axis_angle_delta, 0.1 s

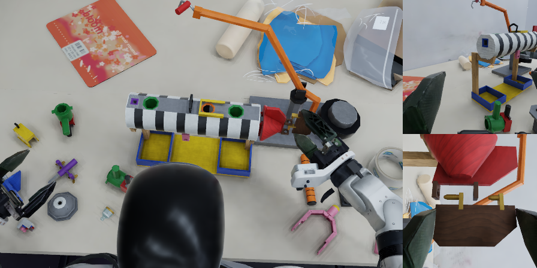R 322 -204 203, 81 59 2, -1 -2 100, 70. L 222 275 192, 70 -68 21, -70 -72 0, 81. Camera -101 -28 893, 50 1 -87, 3 -100 0

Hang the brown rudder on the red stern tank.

right position: 0.0 0.1 0.0; rotation: 0.29 -0.95 0.15 0.2; gripper: 6.3
left position: 0.0 0.0 0.0; gripper: 8.2
